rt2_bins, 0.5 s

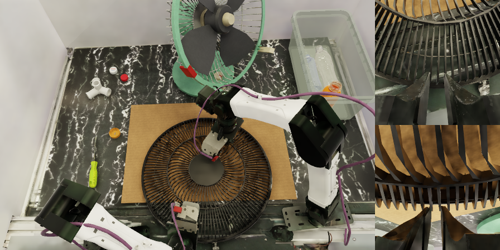R 311 -99 57, 9 -7 -99, 62 79 0, 13. L -9 83 73, 72 -31 -62, -36 -93 6, 16. Camera -171 63 942, 50 -1 -86, -11 -99 -5

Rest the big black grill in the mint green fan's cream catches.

0 128 128 128 128 128 128 255 128 128 128 128 128 128 209
